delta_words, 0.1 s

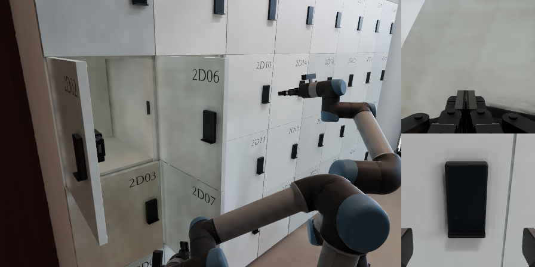R 447 219 1435, -63 21 75, 77 0 64, 85. L -47 685 772, 12 43 90, 6 -90 42, 1. Camera 888, 0 30 95, 100 0 0

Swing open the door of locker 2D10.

R left 19 down 13 away 22 tipnear 4 tipright 3 close 17 L right 0 close 1
